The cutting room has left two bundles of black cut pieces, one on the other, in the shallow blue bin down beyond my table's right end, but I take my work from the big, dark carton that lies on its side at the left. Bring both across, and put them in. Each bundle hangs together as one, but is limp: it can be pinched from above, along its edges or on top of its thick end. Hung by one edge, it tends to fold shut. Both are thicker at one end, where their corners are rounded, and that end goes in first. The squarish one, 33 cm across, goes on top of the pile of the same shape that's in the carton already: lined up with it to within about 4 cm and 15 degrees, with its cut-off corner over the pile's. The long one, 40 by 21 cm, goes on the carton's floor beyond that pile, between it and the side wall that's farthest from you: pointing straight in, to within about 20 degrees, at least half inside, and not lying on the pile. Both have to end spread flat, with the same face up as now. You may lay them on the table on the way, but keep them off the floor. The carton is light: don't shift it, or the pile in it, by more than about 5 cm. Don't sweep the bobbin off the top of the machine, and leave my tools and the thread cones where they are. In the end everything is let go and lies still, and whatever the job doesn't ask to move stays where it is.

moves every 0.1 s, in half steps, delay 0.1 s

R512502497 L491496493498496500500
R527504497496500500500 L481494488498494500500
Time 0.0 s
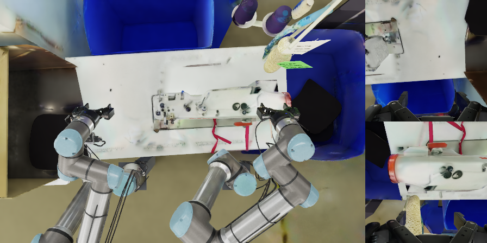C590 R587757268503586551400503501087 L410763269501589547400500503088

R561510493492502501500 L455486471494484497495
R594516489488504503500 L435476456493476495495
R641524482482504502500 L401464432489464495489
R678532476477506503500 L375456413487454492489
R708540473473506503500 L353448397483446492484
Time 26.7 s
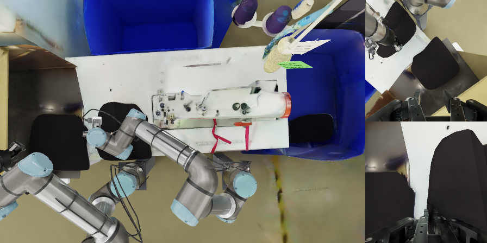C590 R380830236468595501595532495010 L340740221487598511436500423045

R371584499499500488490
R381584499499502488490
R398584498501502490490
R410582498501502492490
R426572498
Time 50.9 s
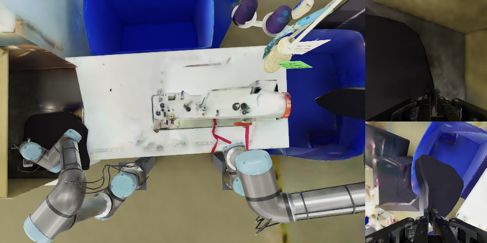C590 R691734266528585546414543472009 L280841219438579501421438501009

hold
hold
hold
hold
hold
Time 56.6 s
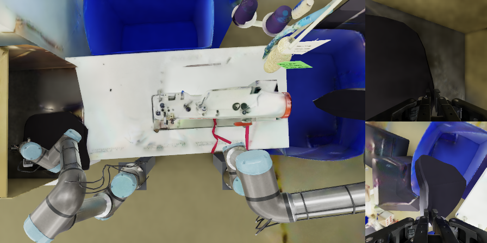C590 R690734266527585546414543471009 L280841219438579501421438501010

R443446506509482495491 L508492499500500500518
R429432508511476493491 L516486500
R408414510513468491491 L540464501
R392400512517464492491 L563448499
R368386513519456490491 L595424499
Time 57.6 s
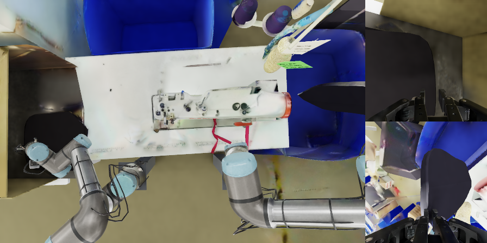C590 R659707269513574566433556452009 L299825219440580501420440501028

R274384519525438489491 L668370495500498482500
R268394518523434491491 L657362496500498484500
R261410515521430494491 L639354496504488480500
R255424514519426496491 L623348496511476477500
R247438511516426498491 L601340497519460472506
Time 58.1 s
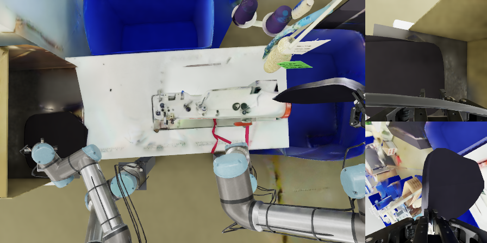C590 R626690272493564576454566440009 L323805219448586500414448499028

R245450511514426500491 L583334497526448469506
R242462507512428499491 L564328499530438465509
R240472503512428499491 L550324502532434465509
R239480498510430499491 L538318502532430463509
R239486492510430499491 L528316503532430463506
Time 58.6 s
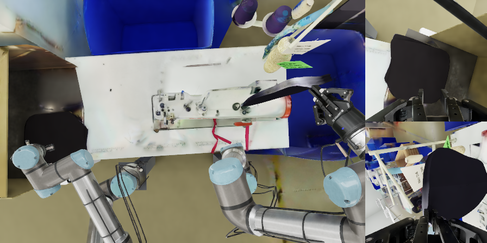C590 R588683274464559572480571432009 L335780220463593500412465470035

R238492486510430499491 L524316505532430463508
R238496482510432499491 L520318504532432465506
R239500476506436501491 L515334506530438469507
R240504470502440498491 L513352506527446473505
R241506462496446498491 L510384503521458478500
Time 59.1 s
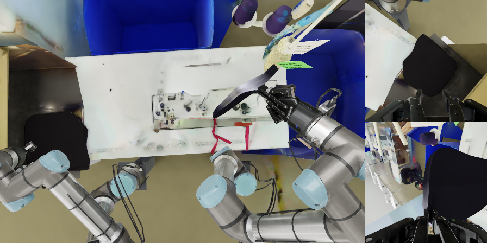C590 R548682272441556558505574433009 L339753220480598506424488436042

R241508456492450497491 L508412503516468484500
R244512449489452495491 L504444500509478489500
R245512445489454495491 L502466500507488493500
R245514441487456494491 L502482500502492496500
R245516439487458494491 L502492500
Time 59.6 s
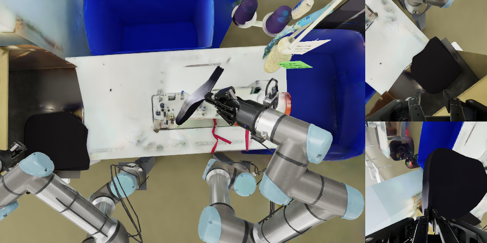C590 R510683266429560538524571434009 L340740221486598511435499424045

R246518435487458494491
R246520431487458494491
R254520430487460494491
R263518429487460494491
R280518433489464495491
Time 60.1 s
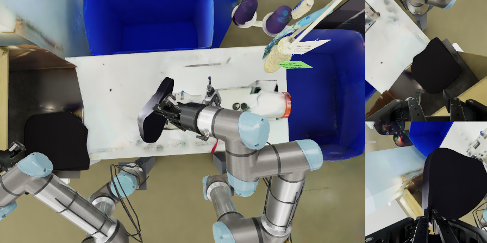C590 R473686257425564518541565436009 L340740221487599511436500423045

R296516438489466495491
R321516445491470495491
R340514452490474497491
R368512459492478497491
R389510465494482497491
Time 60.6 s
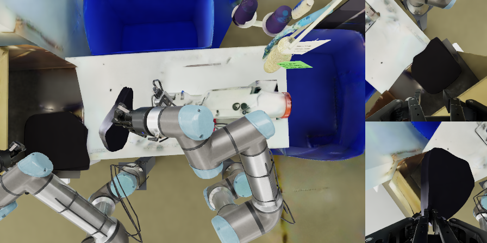C590 R443688249425566501553560440009 L340740221487599511436500423045

R417508472496486498491
R436506479496490498491
R459506485498492498491
R475504491
R487502494
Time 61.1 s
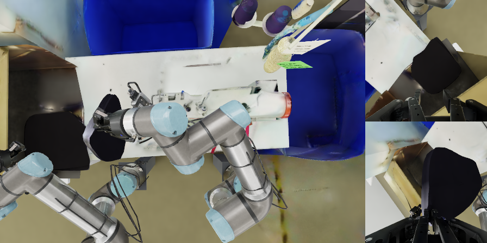C590 R431689245426567494557559443009 L340740221487599511436500423045

R492502497
hold
hold
hold
hold
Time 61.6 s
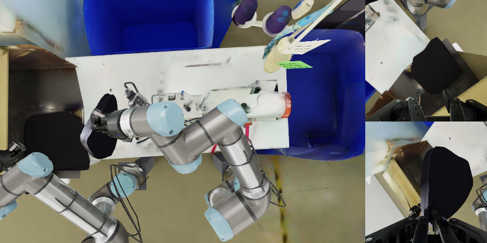C590 R430689245426567493558558443009 L340740221487599511436500423045

hold
hold
hold
hold
hold
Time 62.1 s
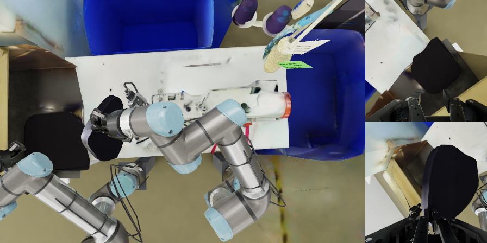C590 R430689245426567493558558444009 L340740221487599511436500423045

hold
hold
hold
hold
hold
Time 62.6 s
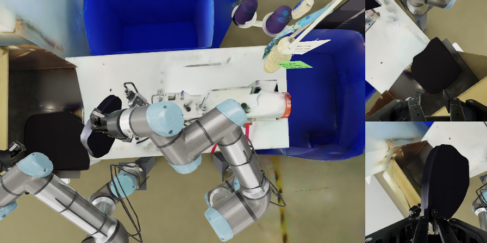C590 R430689245426567493558558444009 L340740221487599511436500423045

hold
hold
hold
hold
hold
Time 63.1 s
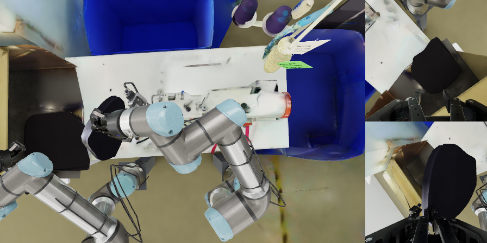C590 R430690245426567493558558444009 L340740221487599511436500423045

hold
hold
hold
hold
hold
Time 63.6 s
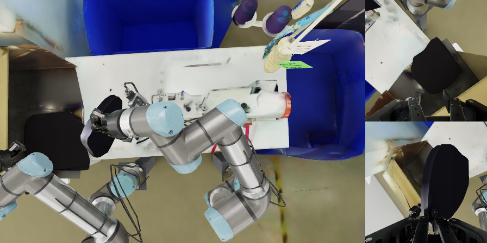C590 R430689245426567493558558444009 L340740221487599511436500423045

hold
hold
hold
hold
hold
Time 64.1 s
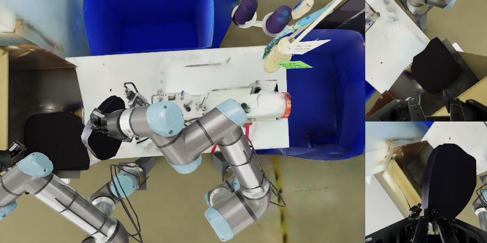C590 R430689245426567493558558444009 L340740221487599511436500423045

hold
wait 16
R504512498
R506524499498500496491
R517558494499498492491
R523588491498496486491
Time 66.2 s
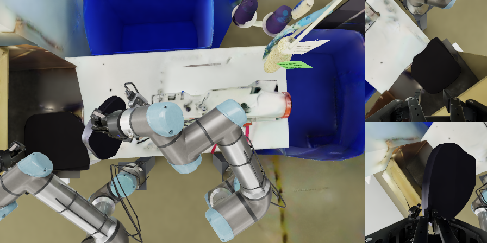C590 R430691244427568493559558443009 L340740221487599511436500423045

R538634484498492480491
R549668475497490473491
R562692465497490472491
R574706454497490472491
R585706439499492476491
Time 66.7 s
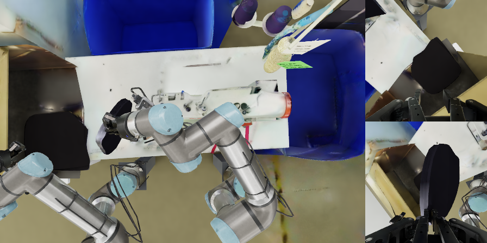C590 R436711242435575489567550445009 L340740221487599511436500423045

R593704428500494482491
R593698422503496488491
R594694420503498492491
R573690428505500494491
R556686436506500499491
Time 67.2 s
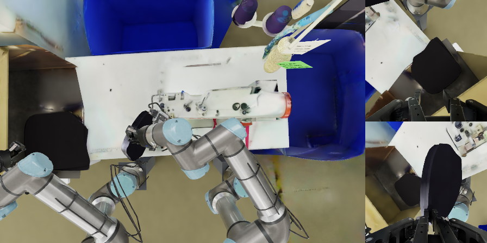C590 R449740231442581488573544447009 L340740221487599511436500423045

R517676456508502499491
R487668472510500497491
R449656490513500495491
R421646503515500492491
R400640513519500488491
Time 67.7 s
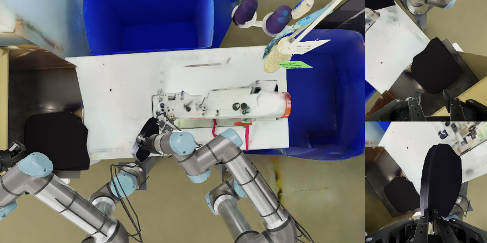C590 R451766225443582492573545449009 L340740221487599511436500423045

R386636515524500483491
R379638516525500479491
R373636518527500479490
R371638518525500479490
R369638519525500479491
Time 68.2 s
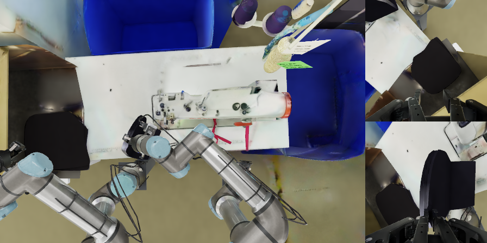C590 R434787228451587501577544454009 L340740221487599511436500423045

R369642519523500478491
R369646521522500480490
R369646523520500480490
R366646525520500480491
R364638531518500480491
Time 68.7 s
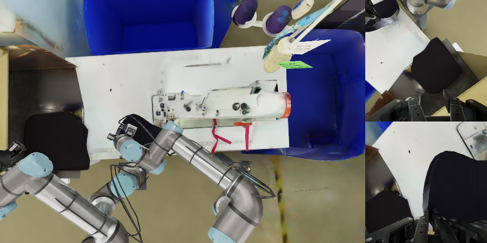C590 R415808231461591511582540459009 L340740221487599511436500423045

R361630536516500480491
R356616544512502481491
R353604552508502483490
R353592558504502484491
R352584562502502484491
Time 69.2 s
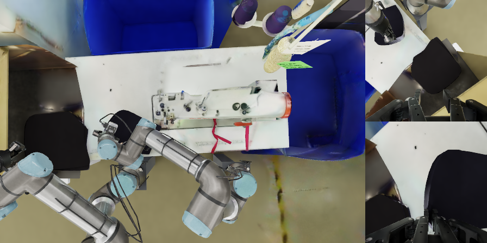C590 R393826237470594519585535462009 L340740221487599511436500423045

R360578563500502486491
R366578563498502486491
R377578558497502488491
R385580555497502490491
R398582551497502490491
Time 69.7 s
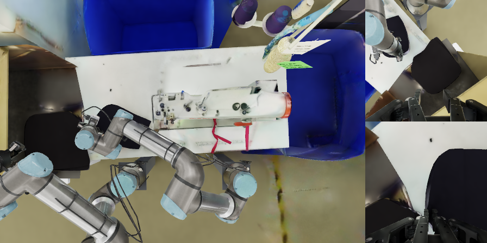C590 R372838247477596518587529461009 L340740221487599511436500423045

R408582548495502489491
R421578541497502492491
R429574538497502494491
R444564532497502494491
R453556525
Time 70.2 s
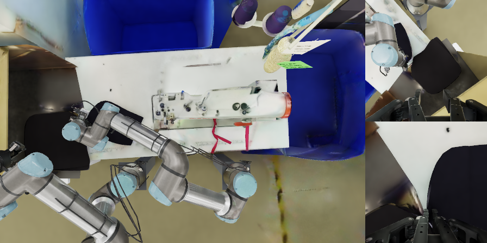C590 R359849254481597517588524459009 L340740221487599511436500423045

R468544518
R476534513
R485524508
R491516505
R496510504
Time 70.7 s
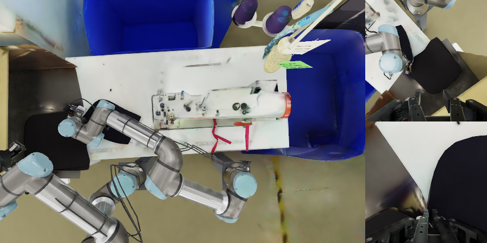C590 R354855256483597516588522459009 L340740221487599511436500423045

R498506502
R500504502
hold
hold
hold
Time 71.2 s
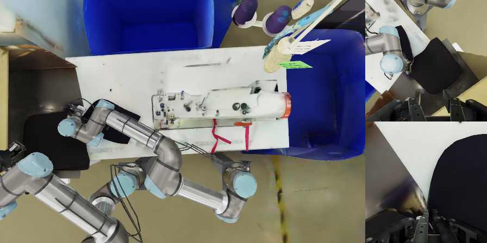C590 R353856257483597516588522459009 L340740221487599511436500423045

hold
R504494498
R506490497
R517476492502500502491
R524460487
R539444478504498504491
R552430472503498506491
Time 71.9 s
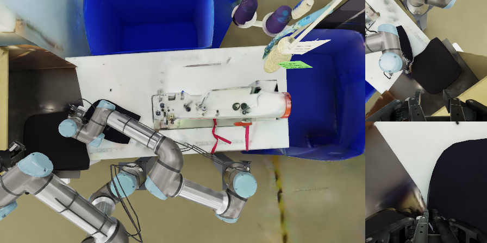C590 R355854256483597516588522459009 L340740221487599511436500423045

R571414460503498508491
R586400451503498510491
R605392444503498512491
R620388437503498512491
R634390433500498514491
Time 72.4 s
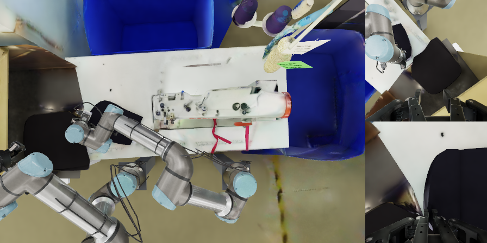C590 R366842250479596518588527460009 L340740221487599511436500423045

R645390430498496516491
R651390429496496518491
R657390429496496520491
R659388434492498519491
R658386438490498521491
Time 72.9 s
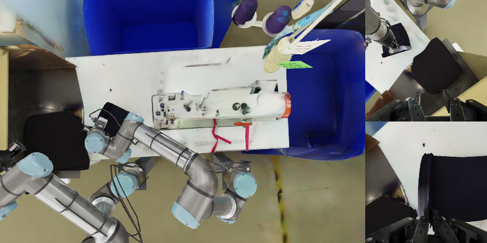C590 R387825240471594517586534461009 L340740221487599511436500423045

R655378443485500522491
R653374449481500522491
R650368455479500524490
R649364461477500524491
R647362464475500525491
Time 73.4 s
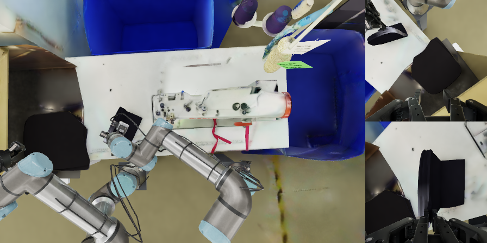C590 R410807233460591509582540458009 L340740221487599511436500423045

R645360466475500525491
R643362468475500523491
R640364470475500521491
R638366471475500521491
R634370471475500521491
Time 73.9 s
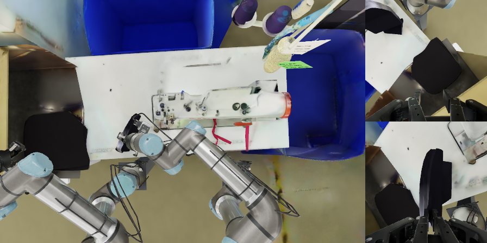C590 R432786228450586498576543452009 L340740221487599511436500423045

R628374472480500518491
R624378472484502514491
R612388472489502511491
R599398475491500507491
R583410477493500505491
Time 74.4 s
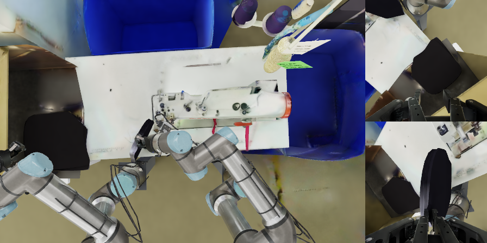C590 R451768225443581490573544448009 L340740221487599511436500423045

R569424482496500504491
R552442484
R538456488
R523470491
R513480493
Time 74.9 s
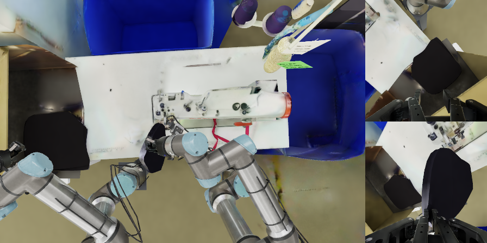C590 R461758222442580488572544446009 L340740221487599511436500423045

R506488497
R502492498
R502494498
R500494498
R500496498
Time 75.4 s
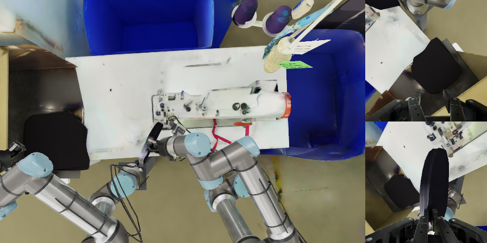C590 R462756222441580488572544446009 L340740221487599511436500423045

hold
hold
hold
hold
hold
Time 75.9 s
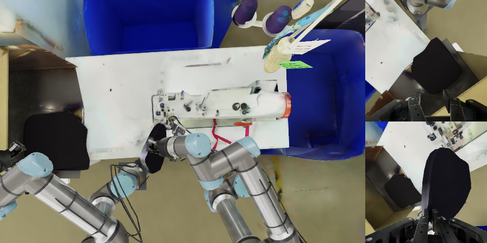C590 R462756222441580488572545446009 L340740221487599511436500423045

hold
hold
hold
hold
hold
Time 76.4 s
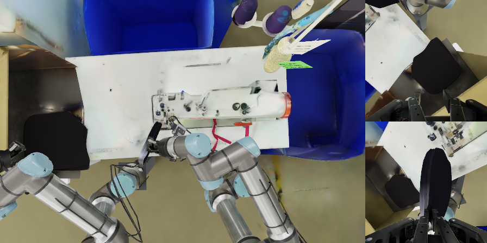C590 R462756222441580488572545446009 L340740221487599511436500423045

hold
hold
hold
hold
hold
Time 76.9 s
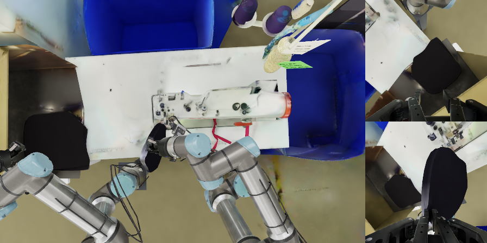C590 R462756222441580488572545446009 L340740221487599511436500423045

hold
hold
hold
hold
hold
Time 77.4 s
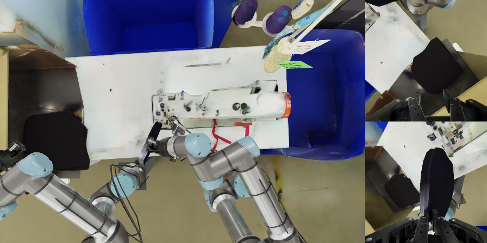C590 R462756222441580488572545446009 L340740221487599511436500423045

hold
hold
hold
hold
hold
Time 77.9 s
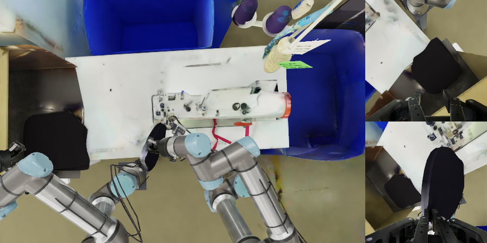C590 R462756222441580488572545446009 L340740221487599511436500423045

hold
hold
hold
hold
hold
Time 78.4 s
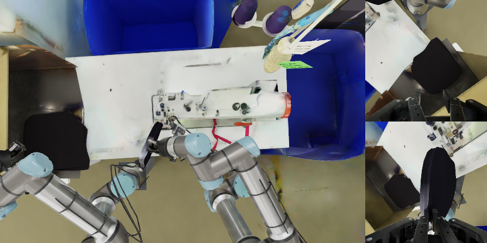C590 R462756222441580488572545446009 L340740221487599511436500423045

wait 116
R489504505
R479510508
R452524519
R427536526
R398558533504500498491
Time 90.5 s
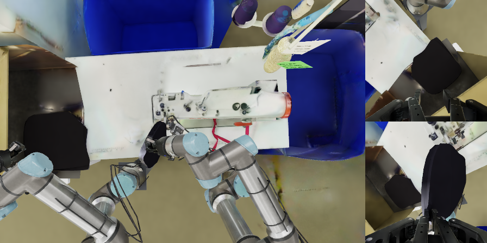C590 R460757223441580488572545446008 L340740221487599511436500423045

R379576537508500497491
R369596533513500493491
R368614529515500492491
R371626521522500486491
R375636516526498483492
